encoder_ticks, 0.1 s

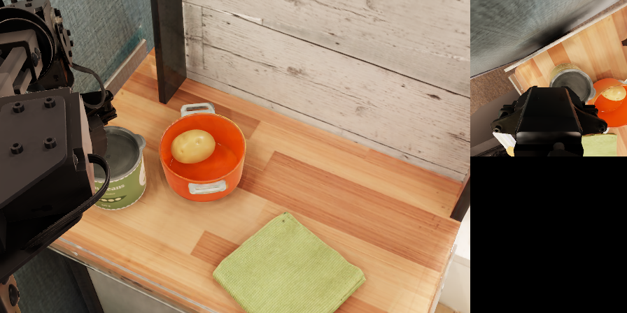R joints 40 11 21 1 59 -24, 239 193 77, 0 1 -100, 89 -45 0, 30. Camera -21 -115 595, 52 28 -81, 47 -88 0
2500,2175,2288,2057,2717,1774,30

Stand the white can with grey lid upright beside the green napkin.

2499,2187,2304,2045,2689,1784,30
